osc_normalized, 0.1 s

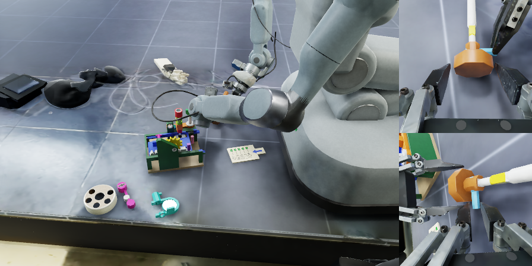R 241 -228 31, 53 56 -63, -19 -65 -74, 16. L 281 -204 31, -19 -70 -69, -96 27 -1, 60. Camera 368 863 873, -1 -76 -65, -100 2 0

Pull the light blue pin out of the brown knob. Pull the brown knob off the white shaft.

[0.002, 0.001, -0.003, 0.000, 0.000, 0.000, 1.00, -0.003, -0.002, -0.003, 0.008, 0.000, -0.012, 0.62]
